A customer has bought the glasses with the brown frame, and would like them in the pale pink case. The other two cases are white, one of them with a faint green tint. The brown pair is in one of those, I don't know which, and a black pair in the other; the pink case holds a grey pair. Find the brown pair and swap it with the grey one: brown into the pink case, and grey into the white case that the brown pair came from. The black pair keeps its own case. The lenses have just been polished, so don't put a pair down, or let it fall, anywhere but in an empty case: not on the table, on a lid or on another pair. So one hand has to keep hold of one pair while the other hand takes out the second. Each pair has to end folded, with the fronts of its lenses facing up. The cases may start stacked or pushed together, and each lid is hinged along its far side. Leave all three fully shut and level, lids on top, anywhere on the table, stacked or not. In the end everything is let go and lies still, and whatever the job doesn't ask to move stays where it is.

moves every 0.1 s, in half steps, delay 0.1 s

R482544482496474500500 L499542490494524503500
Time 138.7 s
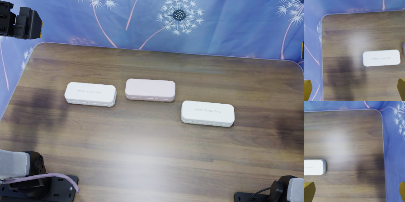C559 R595607340504590543599501488094 L421605358508588547599499486094

R464588464494450503500 L498584478490550505500
R438604471503424508500 L513604487496578500500
R422590490520408514500 L532592500507596491500
R406582506528398521500 L549578511516606484500
R396584505527392525500 L558576512518610480500
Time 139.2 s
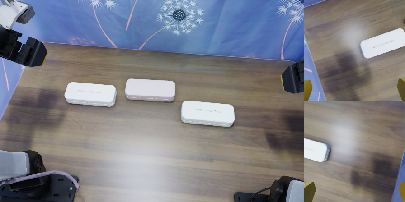C559 R587626336485591540597506522094 L421624356522591536589497455094

R392580504529390527500 L560580512520612478500
R392576504533388529500 L558580512521612476500
R392578502534388531500 L558576512525612473500
R389576500536388530500 L558576512527610473500
R394568504542392532500 L553572510527608473500
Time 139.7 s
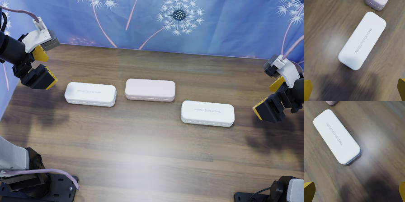C559 R570647336446580527561515577094 L430643357551585512541488410094

R396560509546396535500 L551572506527606473500
R426532508537426528500 L537540506524576479500
R456506505528458519500 L522506514527544485500
R477486507523480512500 L512478519523520489500
R483486506515490508500 L510476519517510492500
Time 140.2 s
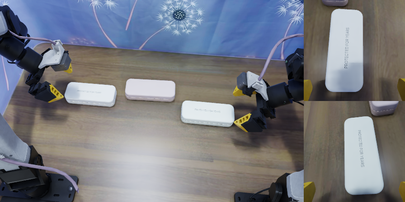C559 R557658336426567507515506599094 L435657356561578489492493401094

R487488506511494507500 L510478517513506493500
R486490504507494507500 L510480515509504493500
R490492503505496506500 L509484511508502495500
R494494503 L507490507
R496496502 L504494504
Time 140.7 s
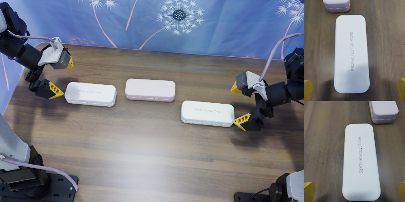C559 R555656337424565507512502599094 L436655358563577491489498401094

L500496504
hold
hold
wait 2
R473512493492500499500 L523518487491500493500
R444524484482498500500 L548538475485500488500
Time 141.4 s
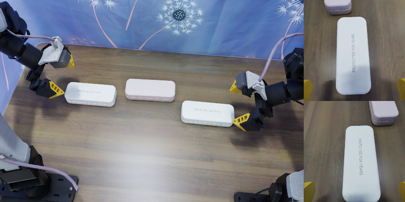C559 R554656337424564507510501599094 L437654359564577492488499401094

R424534488478500500500 L568552474481498478500
R425540494478506500500 L576560474477494472500
R447546498482510500500 L563554483481492474500
R467554492482512500500 L552548482483490478500
R487556487484510498500 L532546482486490485500
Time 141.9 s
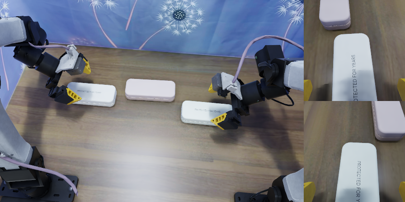C559 R540661339423564505507500600094 L449662358572569490486500401094

R494554485486508498500 L520548480485492490500
R501548488488506497488 L508548481485494494488
R505544489490506497488 L502548484485496496488
R506532495494504497494 L501536488490496497493
R506520499498504496500 L499526492494496499500
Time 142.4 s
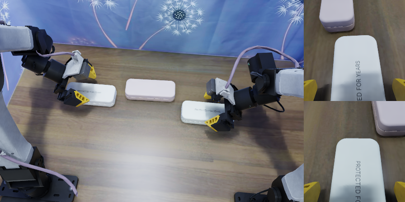C559 R538668340423564507509501600082 L452667359575565492489501401083

R506514499498504496500 L499520490492496499500
R508514495494504497500 L498520484490496499500
R507516491494504497500 L498518484490496499500
R507514493494504497500 L498518484490496499500
R507516491494504497500 L498520482490496499500
R507516491494504497500 L498518482490496499500
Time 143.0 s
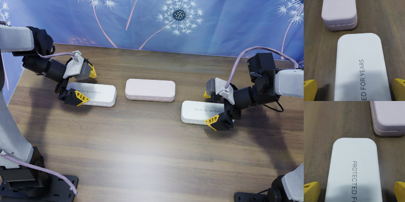C559 R538668341423564508510499600082 L452668359575565493489503401083

R507514491494504497500 L498516486490496499500
R506510495496502496500 L499510492492498499500
R504506500 L500508496
R504504500 L500504498
hold
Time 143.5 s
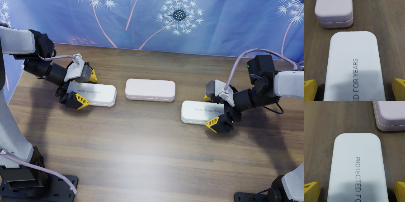C559 R539670340424565507511501599082 L452670358576565491490499401083

hold
hold
R500500498498500500474 L500500500500500500474
R500500498498500500474 L500500500500500500474
R500500500500500500489 L500500500500500500488
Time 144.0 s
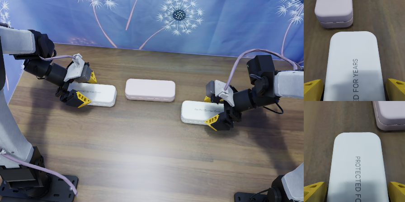C559 R539670340424565507511501599066 L452670358576565491490499401066

R500498500500500502494 L500500500502500500493
R500500500500500500493 L500500500502500500493
R498498500500500500493 L500500498500500500493
R489488509492502503490 L503492492492496501490
R482478518484506504504 L508486485482490502490
R474476517466508506500 L515484470468484503504
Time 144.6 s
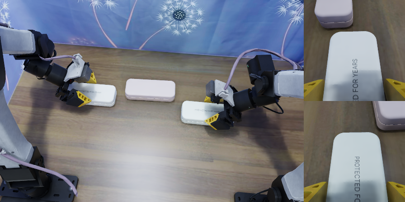C559 R539670340424565505512506599064 L452670358576564491491497400064

R463476514456510507490 L517482456454480503500
R457480513445510512490 L521484449442478504490
R453482511433512513504 L523486453438478505490
R453484509428512518500 L521486457432476501504
R454486507426510518490 L520490462428476500500
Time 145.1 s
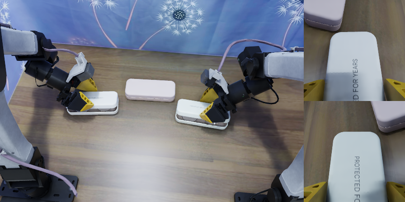C559 R534667341421559484518548586064 L455667348578559479505460408064

R458484503428508522490 L517488470427476494490
R464484500432508522504 L514486476431478494490
R500500500500500500500 L500500500500500500504
R500500500500500500490 L500500500500500500500
R508494495511496493490 L500498500504502502490
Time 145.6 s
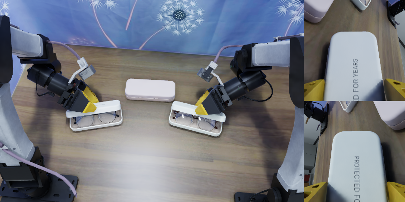C559 R531666340416546472518573565064 L457666342583546469512431429064

R511500495502496496504 L500500498
R508502503508496497500 L500500498502504502504
R506502503508496497490
R504502504506496497490 L500500498502504502490
R504502504506496497504
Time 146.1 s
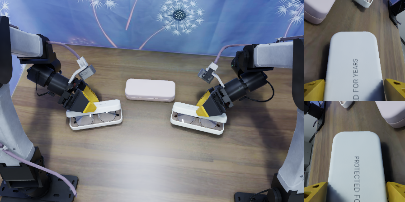C559 R532666339417547472518572567064 L457666343583547469512432428064

R508496501504500500500 L501494494502504502504
R510488497504506500500 L503488488504504502500
R505486506500506504490 L508484465507504505490
R497484512497504506490 L514480442509504507490
R491482509487502509504 L519484432515502508504
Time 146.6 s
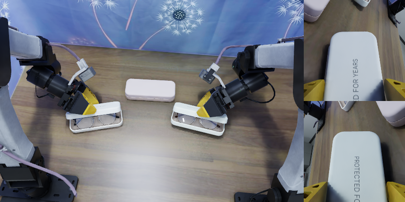C559 R533666338416546471518574565064 L458665338582548469512433427064

R487484509479502512500 L521490433519498508500
R486478504468504518500 L519496458527496507490
R488472499462506520490 L518500480531494505490
R489476507480506516490 L512498497519494504504
R490484519502506514504 L506494495504496502500
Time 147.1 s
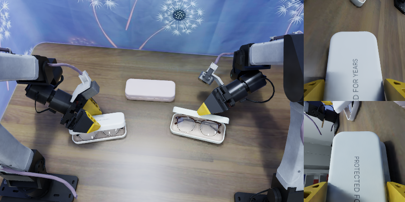C559 R532663335414534461516589542064 L461665330580556479514449415064

R492484521509504511500 L504494498500498502490
R494486519509504509500 L502496500
R494488519507504507490 L502494500502500500504
R496490517507504507490 L502494500
R496492515505504506504 L502496502504500500490
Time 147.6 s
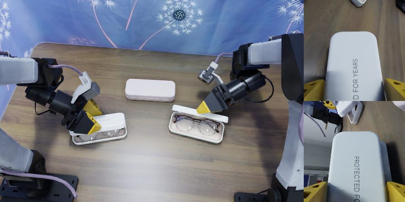C559 R531662336413531462514589542064 L462665329580557480516449416064

R497494508 L502496502
R498496504 L502498502502500500504
R500498502500502502490
L500498502500500500490
R502500500500500500504 L500498500
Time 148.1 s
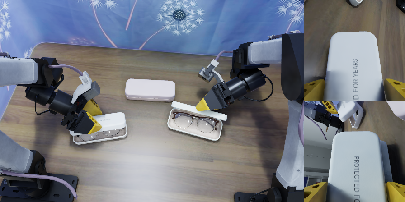C559 R530661337412530464512589544064 L462665329580557481516450415064

L500498502500500500504
hold
R502502500500500500490 L508504465502498502490
L514508428504498504490
R500502498500500498504 L524512403517496504504
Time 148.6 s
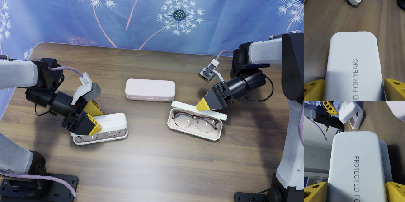C559 R531661338411530464512589544064 L463665327580558483515453413064

L528518404527496505500
L523520435531492507490
R500500498500498498490 L514526462525488509490
L504534483525486511490
R500500498500498498504 L499540492528488513504
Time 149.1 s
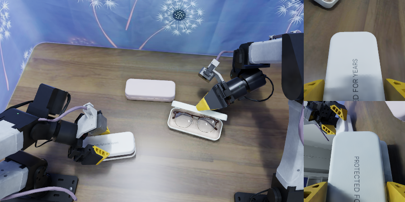C559 R531661338411530464512589544064 L469666312580559499511484402064

L491540507524484515500
L484536522518482518490
R500500500500500500490 L483526528512480517490
L485518526509484513504
R500500500500500500504 L486514522507486511500
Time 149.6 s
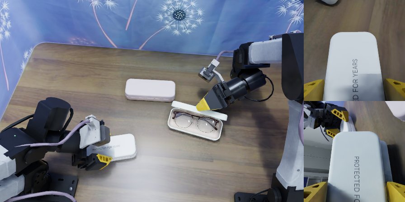C559 R531661338411530464512589544064 L469670312577562513517500401064

L488514517505490510490
L492504519507492507522
R500500500500500500490 L494494521509494505522
L499452530512494501515
R500500500500500500504 L506410540518494498500
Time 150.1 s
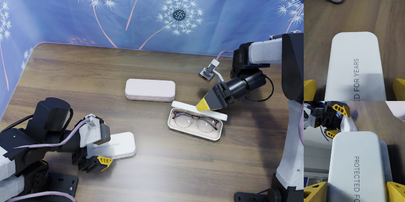C559 R531661338411530464512589544064 L469670313576563515519500402085

L516418573509502511507
L519454601495510527506
R500500500500500500490 L533480631492518533500
L553470653506526521500
R500500500500500500504 L565452668519532512500
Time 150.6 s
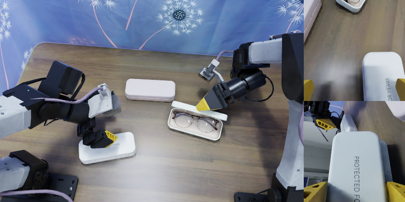C559 R531661338411530464512589544064 L474660330568573508516496401090

L565452670519532512500
L552470647508532519500
R500500500500500500490 L542484628499532524500
L522496588502522518500
R500500500500500500504 L506504556509514509500
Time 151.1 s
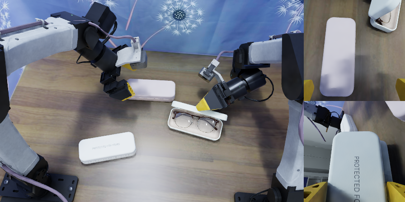C559 R531661338411530464512589544064 L487653357559580494497495400090

L493506525509508507500
L490506521507504505500
R500500500500500500490 L492508521505502506500
L492508519
R500500500500500500504 L492508515
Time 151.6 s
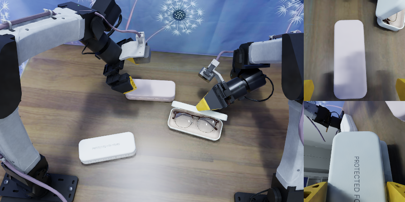C559 R531661338411530464512589544064 L487653361557582493492498400090

L493506511
L497502506
R500500500500500500490
hold
R500500500500500500504
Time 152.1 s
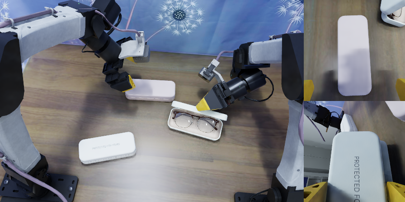C559 R531661338411530464512589544064 L487653363556583494492498400090

L519522488494498501500
L538544478488498503500
R500500500500500500490 L552558478489496505500
L562566475489496505500
R500500500500500500504 L544566479490494505500
